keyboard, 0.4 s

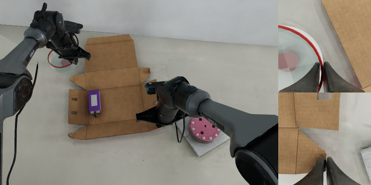R 70 668 287, -4 100 6, 99 4 11, 2. L -241 667 539, 6 99 15, 94 0 -35, 4. Camera 713, 0 86 51, 100 0 0

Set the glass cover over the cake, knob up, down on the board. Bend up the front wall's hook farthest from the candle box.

R> a3 f1 s1 i1 q6 l12 x2 L> x4
